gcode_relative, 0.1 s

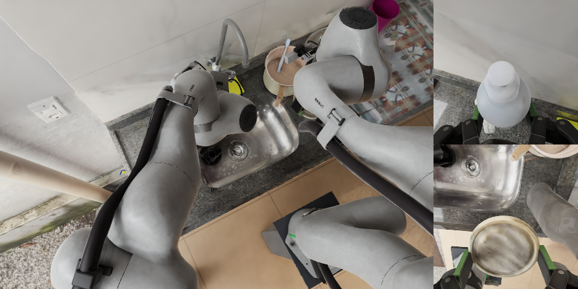R 328 -421 279, -8 2 -100, 15 -99 -3, 86. L 578 -115 200, 73 26 -63, 34 -94 -1, 56. Camera 124 -13 1104, 25 -13 -96, -45 -89 0

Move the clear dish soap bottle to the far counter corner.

T1 G91 G1 X3.7 Y7.5 Z-11.4 A-0.1 B-0.4 C2.7 S46.5
T2 G91 G1 X0.7 Y10.4 Z0.1 A0.1 B0.0 C0.6 S16.8
